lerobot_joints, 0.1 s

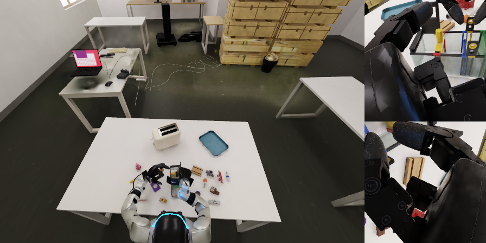R joints -36 -13 49 -13 -79 76 64, 308 -7 105, -1 31 -95, 100 8 2, 15, tips 6 74 129, 4 97 125, -40 44 61. L joints -28 40 -46 32 -66 -22 -35, 308 75 142, -42 -89 19, -90 39 -18, 88, tips -10 -32 131, -11 -137 134, -41 -42 56. Camera -64 -54 1088, 67 3 -74, 4 -100 0
{"right_j1.pos": -35.8, "right_j2.pos": -13.2, "right_j3.pos": 49.5, "right_j4.pos": -13.3, "right_j5.pos": -79.2, "right_j6.pos": 75.9, "right_j7.pos": 64.4, "right_grip.pos": 16, "right_thumb_x.pos": 5.7, "right_thumb_y.pos": 74.4, "right_thumb_z.pos": 128.9, "right_index_x.pos": 4.4, "right_index_y.pos": 97.0, "right_index_z.pos": 125.0, "right_middle_x.pos": -40.1, "right_middle_y.pos": 44.5, "right_middle_z.pos": 60.9, "left_j1.pos": -28.3, "left_j2.pos": 40.2, "left_j3.pos": -46.0, "left_j4.pos": 32.1, "left_j5.pos": -66.4, "left_j6.pos": -21.8, "left_j7.pos": -35.3, "left_grip.pos": 94, "left_thumb_x.pos": -10.3, "left_thumb_y.pos": -31.5, "left_thumb_z.pos": 130.6, "left_index_x.pos": -11.4, "left_index_y.pos": -136.9, "left_index_z.pos": 133.8, "left_middle_x.pos": -40.8, "left_middle_y.pos": -41.9, "left_middle_z.pos": 55.8}

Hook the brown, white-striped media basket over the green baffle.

{"right_j1.pos": -35.8, "right_j2.pos": -14.3, "right_j3.pos": 44.9, "right_j4.pos": -14.2, "right_j5.pos": -81.0, "right_j6.pos": 72.6, "right_j7.pos": 67.9, "right_grip.pos": 23, "right_thumb_x.pos": 5.9, "right_thumb_y.pos": 75.2, "right_thumb_z.pos": 128.6, "right_index_x.pos": 4.6, "right_index_y.pos": 96.4, "right_index_z.pos": 124.8, "right_middle_x.pos": -40.1, "right_middle_y.pos": 44.5, "right_middle_z.pos": 60.9, "left_j1.pos": -28.3, "left_j2.pos": 40.2, "left_j3.pos": -46.0, "left_j4.pos": 32.1, "left_j5.pos": -66.4, "left_j6.pos": -21.8, "left_j7.pos": -35.3, "left_grip.pos": 100, "left_thumb_x.pos": -10.1, "left_thumb_y.pos": -32.2, "left_thumb_z.pos": 130.8, "left_index_x.pos": -11.2, "left_index_y.pos": -136.0, "left_index_z.pos": 134.0, "left_middle_x.pos": -40.8, "left_middle_y.pos": -41.9, "left_middle_z.pos": 55.8}
